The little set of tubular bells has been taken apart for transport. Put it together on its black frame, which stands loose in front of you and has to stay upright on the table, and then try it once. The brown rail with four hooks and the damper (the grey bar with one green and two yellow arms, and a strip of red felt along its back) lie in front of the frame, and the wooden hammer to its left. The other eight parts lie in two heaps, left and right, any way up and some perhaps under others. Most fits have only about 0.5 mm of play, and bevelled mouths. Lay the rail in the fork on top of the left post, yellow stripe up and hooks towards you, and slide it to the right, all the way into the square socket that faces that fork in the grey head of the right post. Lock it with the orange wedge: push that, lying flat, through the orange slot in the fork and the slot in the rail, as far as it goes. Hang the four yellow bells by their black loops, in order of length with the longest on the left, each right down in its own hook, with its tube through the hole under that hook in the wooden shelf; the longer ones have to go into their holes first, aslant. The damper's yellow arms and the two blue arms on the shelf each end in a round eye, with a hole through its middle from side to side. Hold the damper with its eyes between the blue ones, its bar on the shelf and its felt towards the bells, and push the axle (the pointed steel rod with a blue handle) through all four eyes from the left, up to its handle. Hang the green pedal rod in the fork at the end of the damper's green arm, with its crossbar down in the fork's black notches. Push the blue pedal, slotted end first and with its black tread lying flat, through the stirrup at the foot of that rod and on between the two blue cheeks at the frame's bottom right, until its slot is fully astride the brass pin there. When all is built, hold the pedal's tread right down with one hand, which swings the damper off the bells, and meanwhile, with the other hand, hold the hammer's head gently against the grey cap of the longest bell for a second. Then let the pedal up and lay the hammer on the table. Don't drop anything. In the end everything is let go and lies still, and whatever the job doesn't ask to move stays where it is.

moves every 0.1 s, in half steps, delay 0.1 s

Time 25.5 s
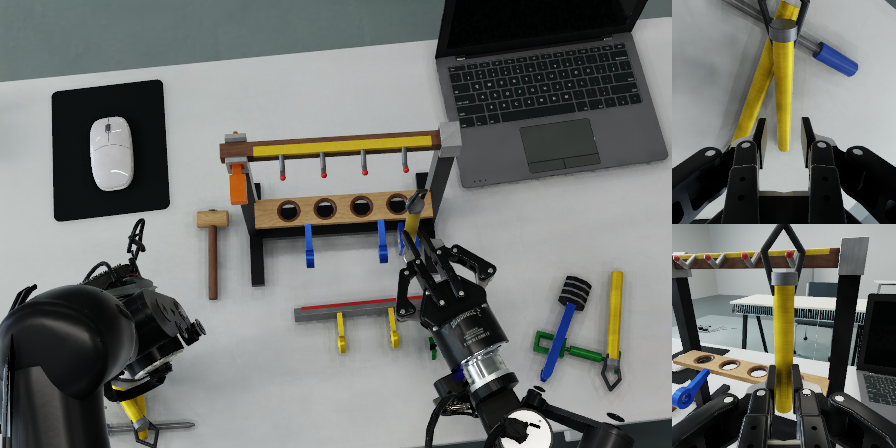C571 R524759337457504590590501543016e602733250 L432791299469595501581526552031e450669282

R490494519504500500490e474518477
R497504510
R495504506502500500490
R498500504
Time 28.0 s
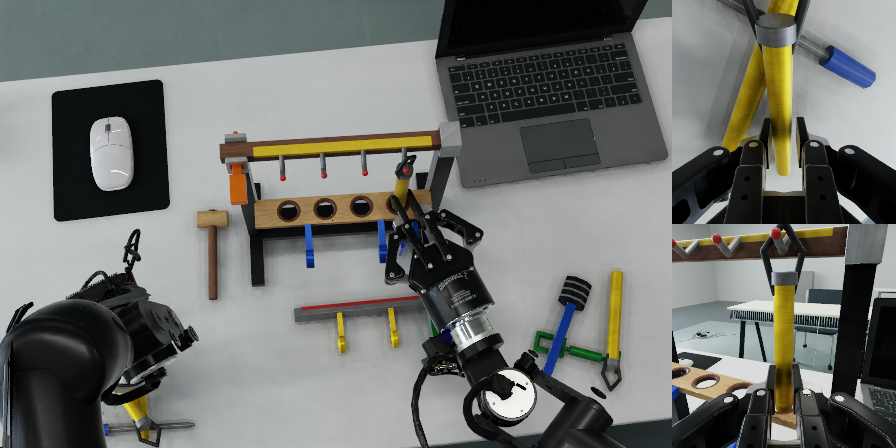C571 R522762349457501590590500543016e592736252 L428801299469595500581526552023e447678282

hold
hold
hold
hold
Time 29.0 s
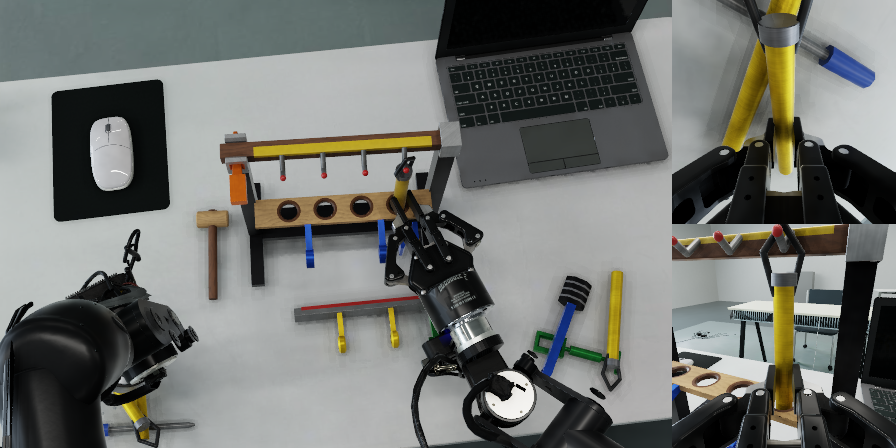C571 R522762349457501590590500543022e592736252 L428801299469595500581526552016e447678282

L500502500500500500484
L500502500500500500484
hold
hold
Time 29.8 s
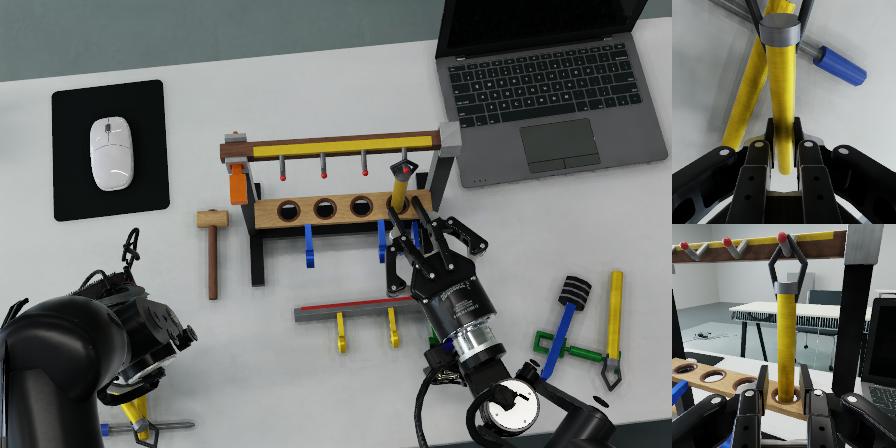C571 R523762345455500589589499545029e595736250 L429797298470595499581526553016e446674281

R559510442507478475500 L524430517508478479490
R575514440510466463500 L542422521512468467490
R594520452514460449500 L553422532517460460490
R597520459515454443500 L562426535517454454490
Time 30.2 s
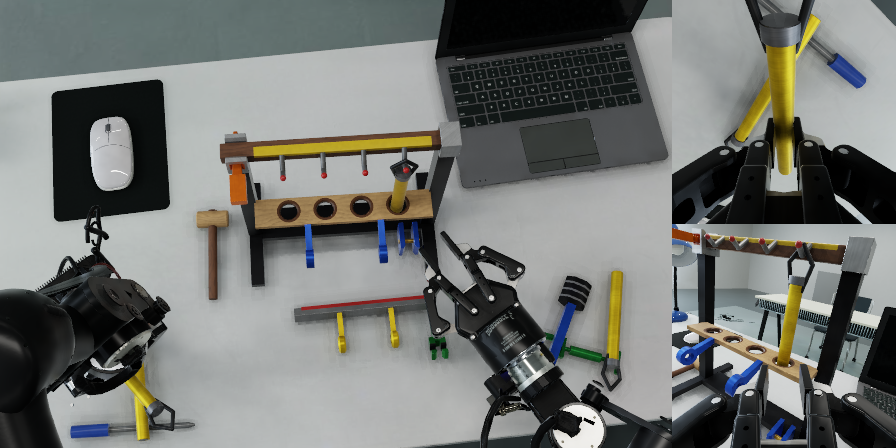C571 R533763333439506579577480561029e612728246 L436784300488599501574508567016e439661278

R596518469517450442500 L566436536518450450490
R593514477517448442500 L563444533518448448490
R593516482517448440500 L563450531516446446490
R590514486519448438500 L563454531516446446490
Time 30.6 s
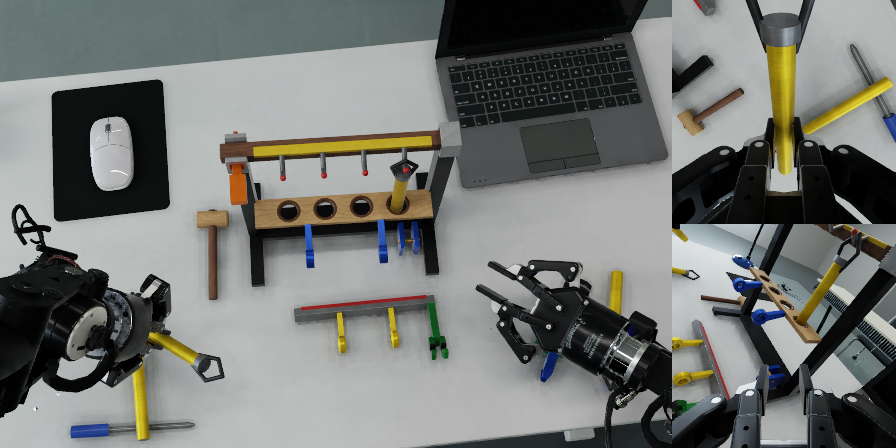C571 R550768324420527553535450579029e627711250 L451772308522596516542476587016e426654269

R588514488521448440500 L561460529516448446490
R587514492521448442500 L562464525515448443490
R585516494519450442500 L562468525515446443490
R583516493519450442500 L562470525514446445490
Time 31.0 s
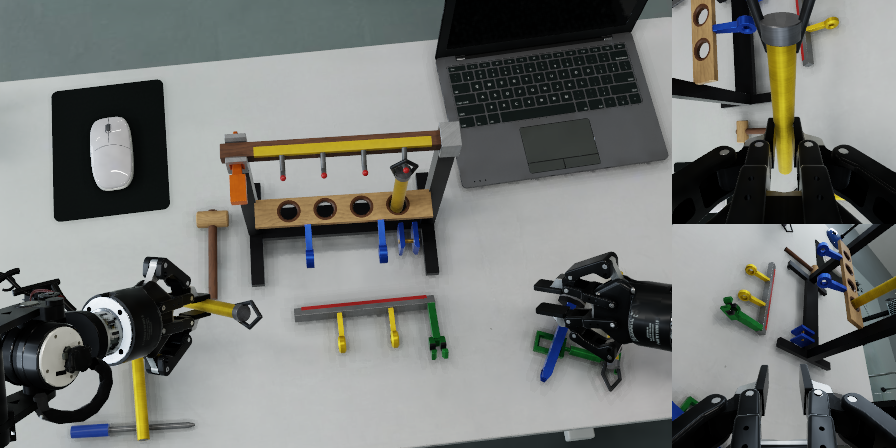C571 R567773319422557526478436574029e631698255 L465762316547578541493456590016e416658262

R577516495516452447500 L564474525512448445490
R573518496515456453500 L565476526512450445490
R567522496515460457500 L558488519509460457490
R563526493513464459500 L551498510504472466490
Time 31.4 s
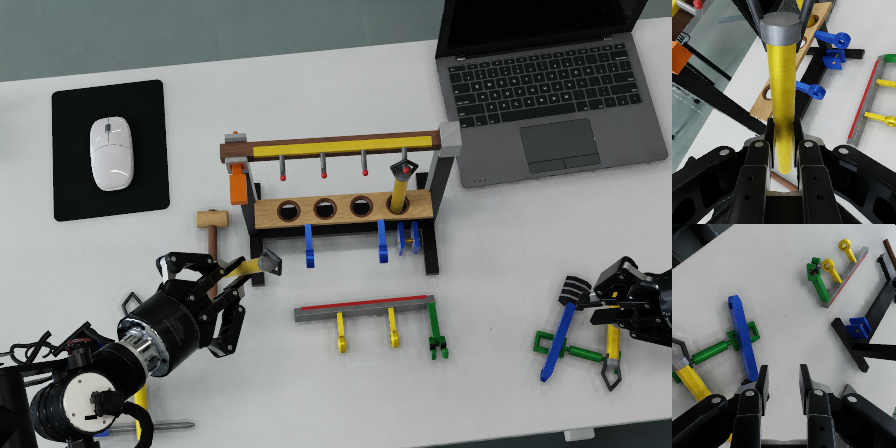C571 R583778317442581510433446551030e631693259 L477754324552551569445458572016e413669261

R555530494510468465500 L547496513505476470490e506566505
R547532493509470471500 L545494515505478472490e506570499
R537536494507476477500 L537500514503478474490
R527536495504482482500e492498515 L538500518503478476490
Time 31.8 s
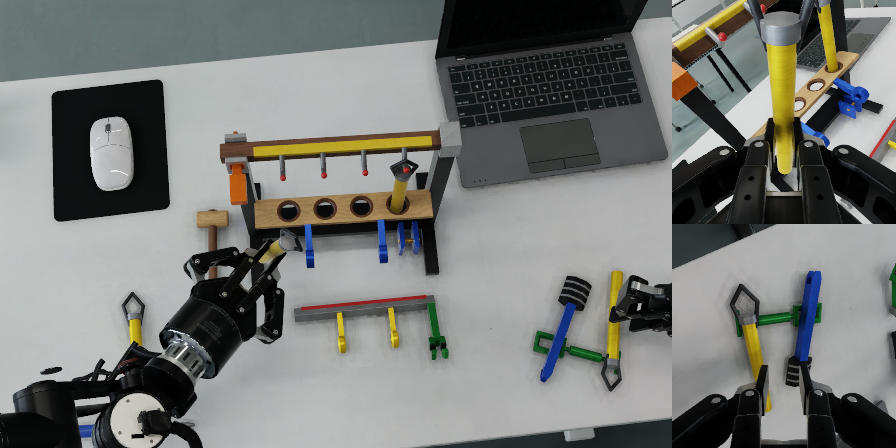C571 R595785315463593505412463529030e630693261 L485751329547536581425468558016e415683262

R517530496503488488500e492494515 L542496523505480476490
R509520505505492491500 L540502519505480476490
R504514504503494494500 L527514513500482482490
R500514502500496496500 L523524509496486485490
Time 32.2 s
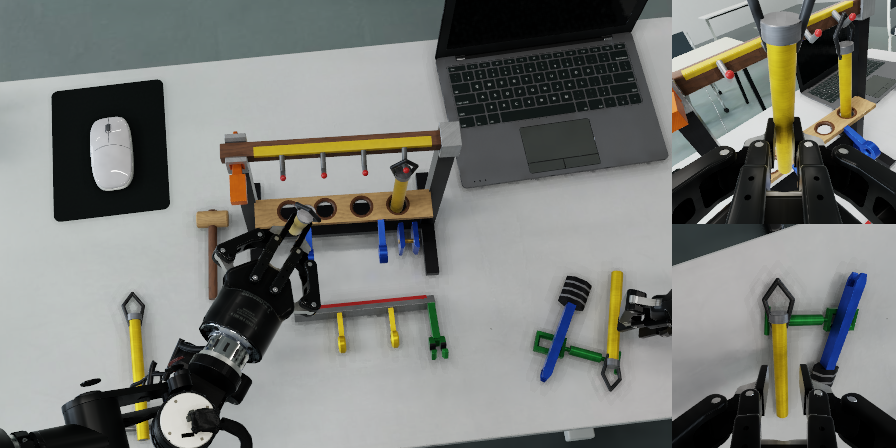C571 R599791314471596505407471521030e629693263 L493748336539524589413478544016e418699258

R500510502 L524510517500490486490
R500508502502498498500 L526504519502490486490
R502504502e497488510 L522500519501492488490e532546486
Re497484510 L520506514501494490490
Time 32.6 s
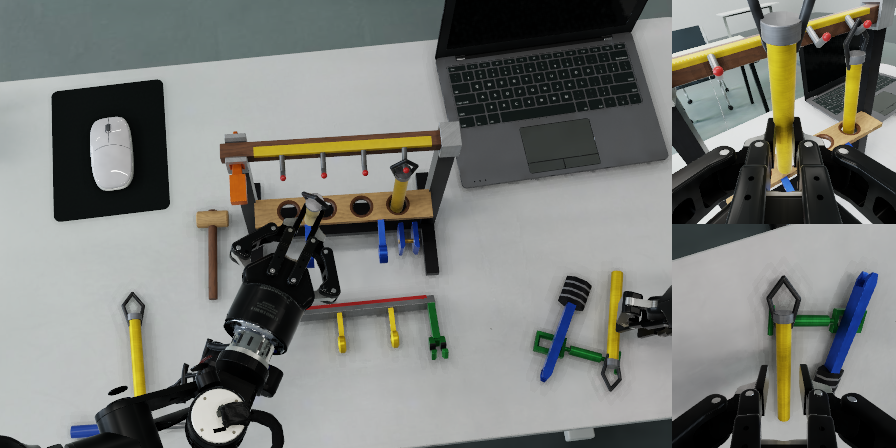C571 R599793314473596504406472519030e628694263 L496749340534520592408485537016e423710255

R501494506 L515508510499496494490
R501496506 L513502510500496496490
L509498509e517532476
L509498507500498496490e518536470
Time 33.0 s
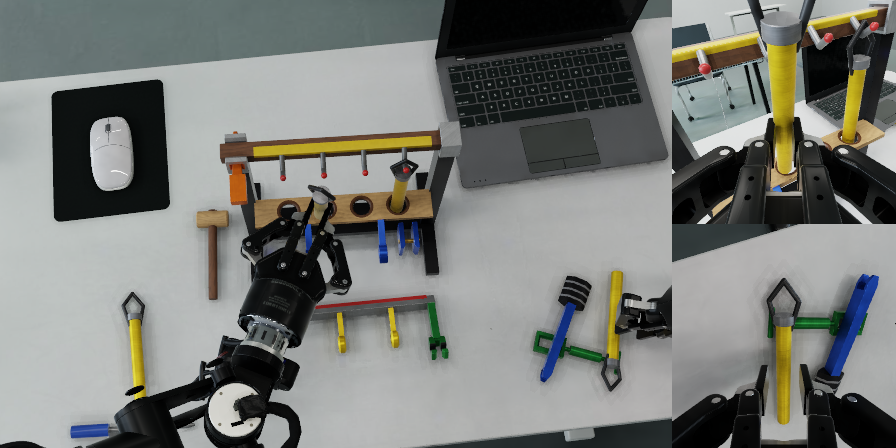C571 R598793314473596505406472519030e628692265 L498749343531518593407488534016e427715254

L506514499496498496490
L508508501
Re497488510 L506498505e514522482
Re497486510 L506496505500498496490e517526474
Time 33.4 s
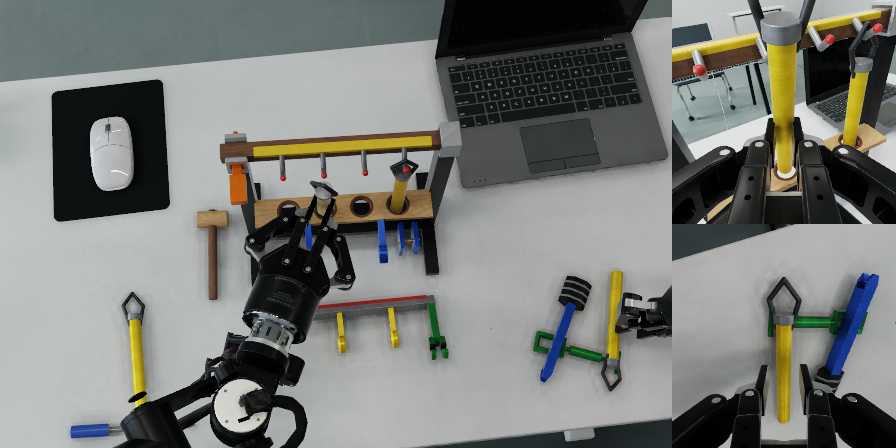C571 R599793314473596505406472519030e628692265 L499749344531517594406489533016e429719250

R500496504 L504510496
L506506497
R500502496
hold
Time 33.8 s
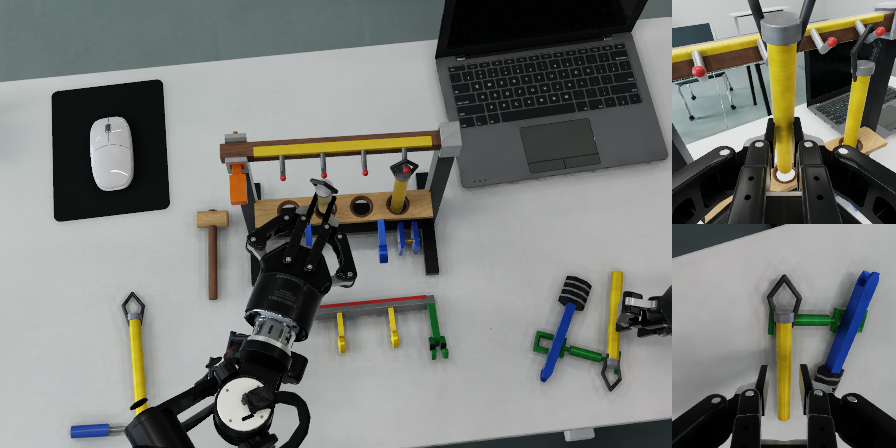C571 R599793315473596505406473519030e628691266 L499750344530518594406490532016e431722248

L504498498
hold
hold
hold
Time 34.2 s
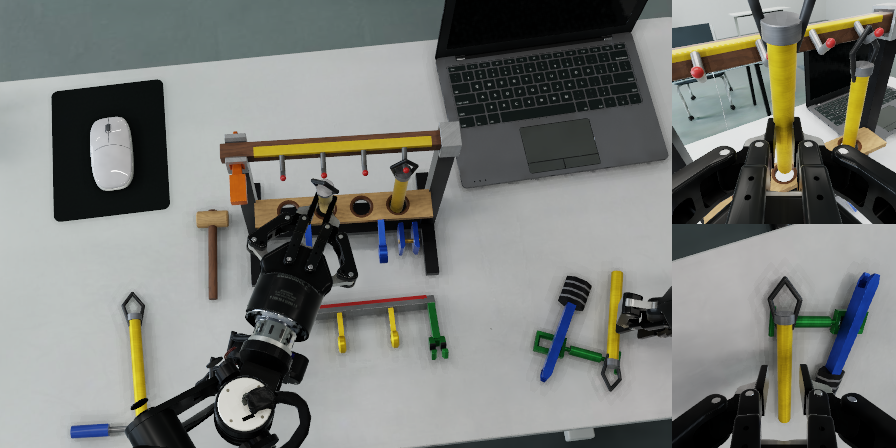C571 R599793315473596505406473519030e627691266 L499750344530518594406491532016e431722248

R494518501
R488538501 L500500500
R484546496 L500502500
R484542496 L498502500500502502490e509516477
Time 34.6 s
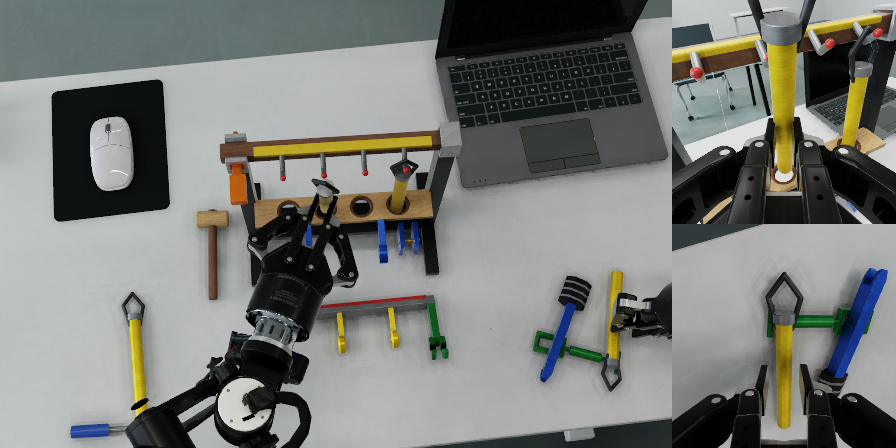C571 R598797315473596506406472519030e626693267 L500750344530517594406491532016e431722247

R490530499 L498504498e509520473
R492520497 L499512494
R496512498 L502506496
R498506496 L500502500
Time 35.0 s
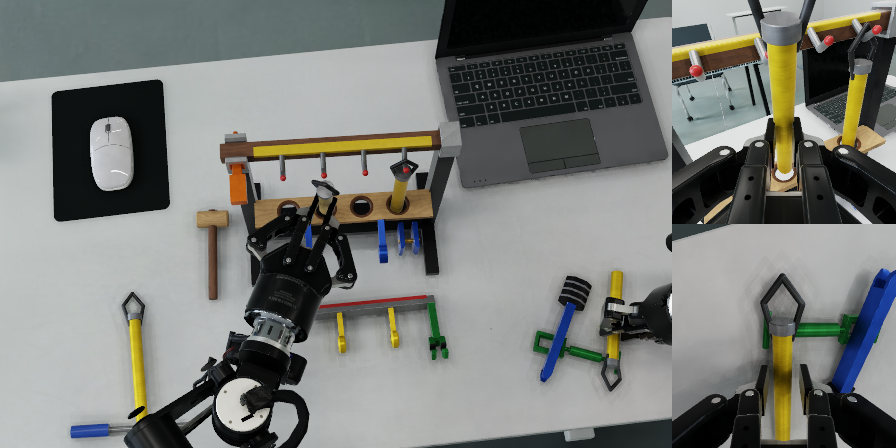C571 R596802315473596505406472519030e624696268 L499750344531518594406490533016e432725244

R500504496e495494507 Le510512483
Re495492509 L500502498e510514481
L501508494
R500498504
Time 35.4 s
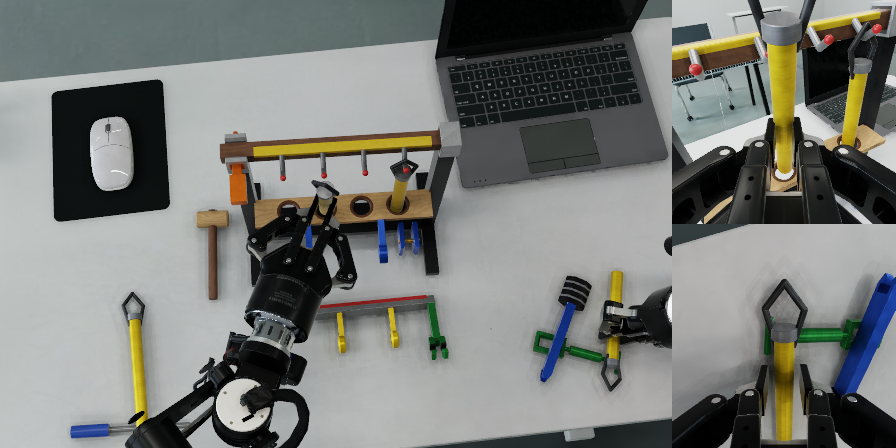C571 R596802315473596505406472519030e623696269 L500751343531518593406490533016e433726242

L498506504
L497514506
L500522504
L502522504
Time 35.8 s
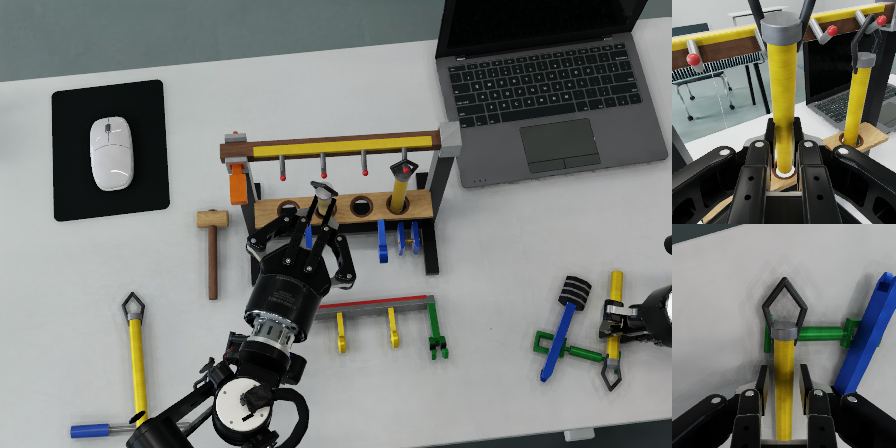C571 R596802315473596505406473519030e623696269 L499752344530518594406490532016e434726242

L502520504496500502490
L502518504e513510491
L501520508492500499490e513508493
L499530506486500498490
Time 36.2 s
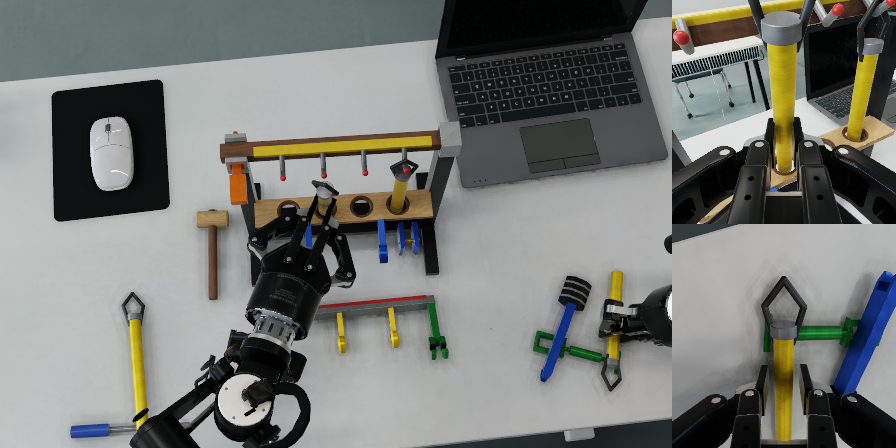C571 R596802315473596505406473519030e623696270 L499756345530520593406490533016e436727243

L499520508486500498490
L501508508486500500490
L501502506486502500490
L503500506486502498490
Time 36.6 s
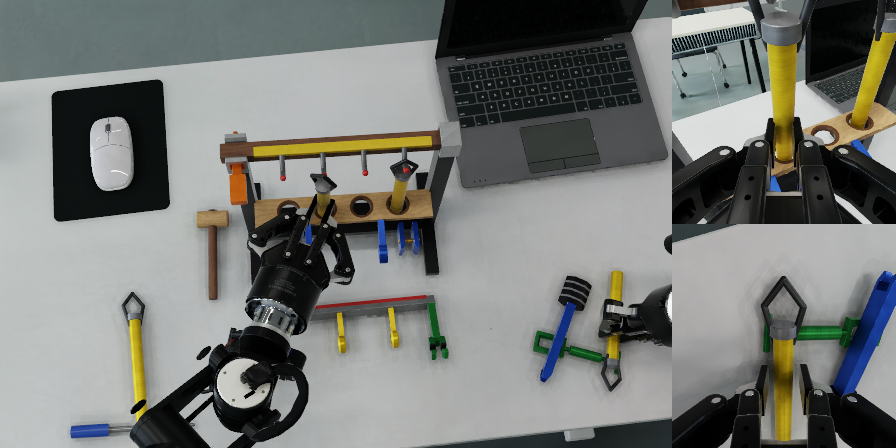C571 R596802315473596505406473519030e623696270 L499760347530530591406495533016e436727244

Re497492508 L499502508486500498490
Re495492507 L499502508486500498490
L502504504492502499490
L504506502
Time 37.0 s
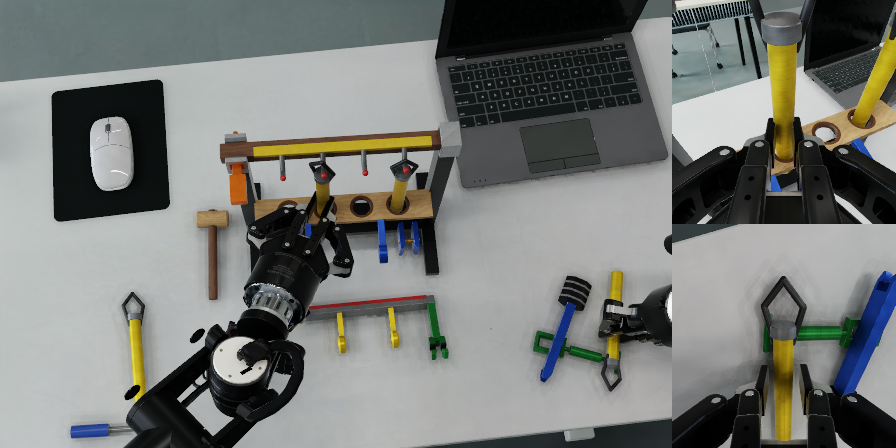C571 R596802315473596505406472519030e623695270 L499761348531538587406499534016e436726246

L500512500
L500512498
L500510498
L502506498
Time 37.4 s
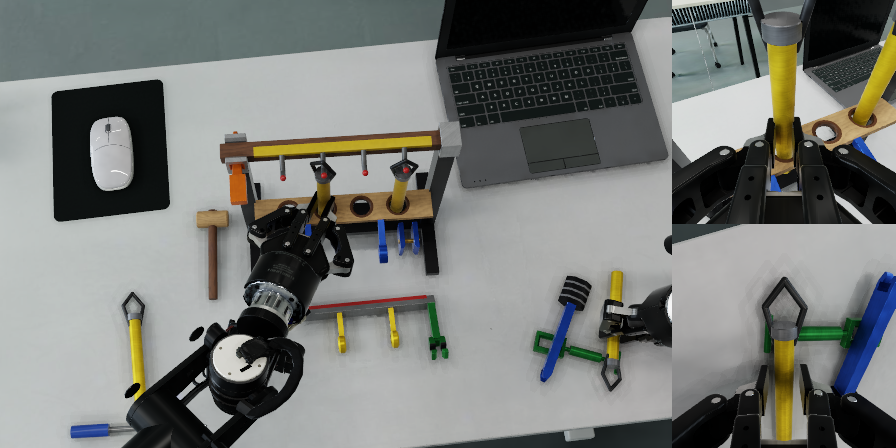C571 R596802315473596505406473519030e623695270 L499763348531538587406499534016e437726247

hold
hold
hold
hold
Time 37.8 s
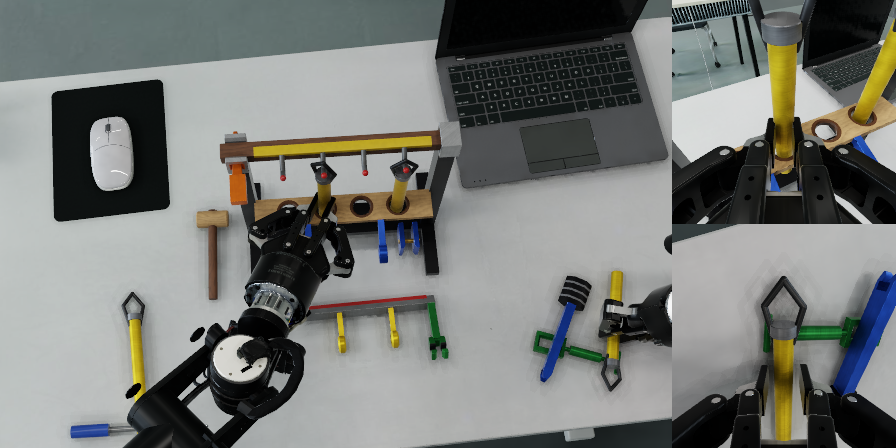C571 R596802315473596505406473519030e623695271 L499763348531538587406499534016e437726247

hold
hold
hold
hold
